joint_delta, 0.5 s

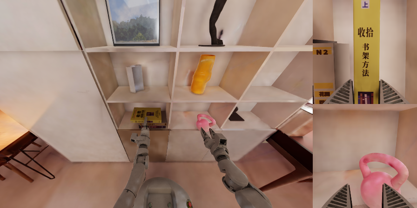R joints -93 -28 2 -118 26 4 -19, 489 -359 152, 96 -14 -23, -14 -99 1, 54. L joints 66 -3 17 -86 -87 -18 -19, 601 120 139, 100 0 0, 0 -2 100, 44. Base. Camera 52 25 717, 81 1 -59, 0 -100 0

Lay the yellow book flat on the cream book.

R510499517542513529524501 L482472513558503483466456 B500500500
